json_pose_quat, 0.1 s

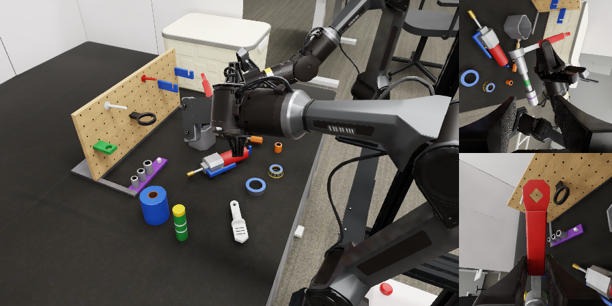R 350 -33 205, 79 52 -32, 0 -53 -85, 20. L 249 89 278, 27 -80 -54, 25 -48 84, 46. Camera 50 620 639, 29 -71 -64, -93 -38 1
{"right": {"position": [0.350, -0.033, 0.205], "rotation": [0.437, -0.785, 0.215, -0.384], "gripper": 0.020}, "left": {"position": [0.249, 0.089, 0.278], "rotation": [0.477, 0.859, 0.178, 0.061], "gripper": 0.046}}

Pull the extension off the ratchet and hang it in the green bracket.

{"right": {"position": [0.328, -0.022, 0.261], "rotation": [0.546, -0.683, 0.227, -0.429], "gripper": 0.000}, "left": {"position": [0.256, 0.084, 0.280], "rotation": [0.487, 0.851, 0.191, 0.054]}}
